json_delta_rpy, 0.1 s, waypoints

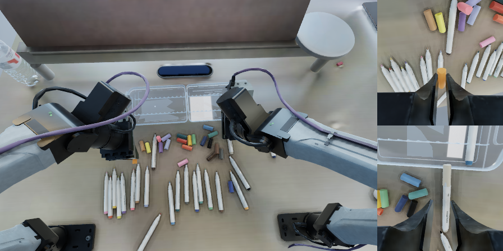R 290 -138 53, 54 9 -83, 8 -100 -5, 23. L 207 141 99, 16 -25 -95, 0 -97 25, 11. Camera 80 4 646, 35 -3 -94, -5 -100 1

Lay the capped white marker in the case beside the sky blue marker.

{"right": {"position": {"x": -5.2, "y": -4.8, "z": -15.0}, "rotation": {"roll": -1.8, "pitch": 1.7, "yaw": -0.2}, "grip": 0.28}, "left": {"position": {"x": 0.1, "y": 0.1, "z": 0.2}, "rotation": {"roll": 0.1, "pitch": -0.2, "yaw": -0.2}, "grip": 0.00}}
